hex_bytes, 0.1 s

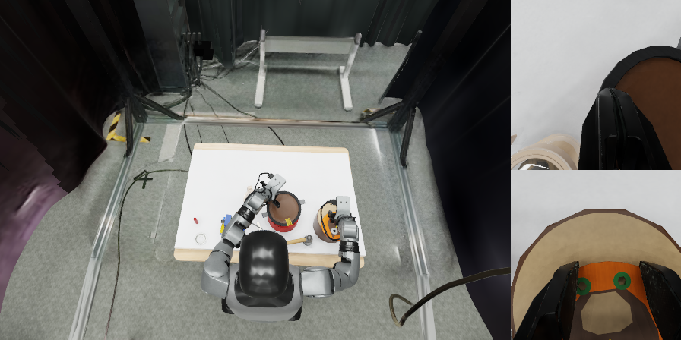R 328 1093 429, 3 79 61, 100 -1 -3, 45. L 91 1068 510, 48 74 46, 69 0 -72, 0. Camera 1224, 0 87 50, 100 0 0

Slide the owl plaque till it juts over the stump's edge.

82F8027F88008467F475A7F27FF8037EC7F97F3FFF
